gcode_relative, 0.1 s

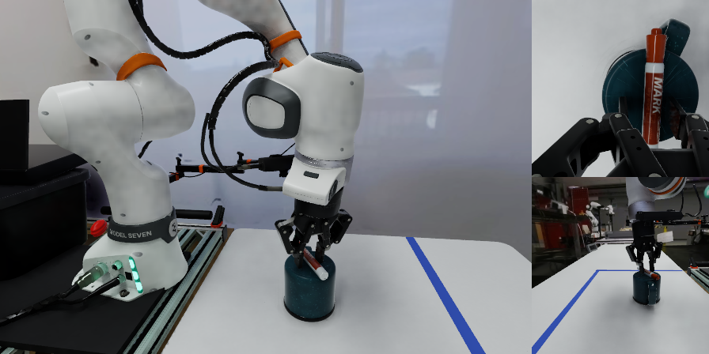R 323 -13 110, -10 17 -98, 89 46 -1, 40. Camera 323 -492 418, -15 94 -30, 99 15 -3

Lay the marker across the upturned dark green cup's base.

G91 G1 X0.2 Y-0.5 Z0.3 A0.1 B-0.2 C-0.1 S40.5
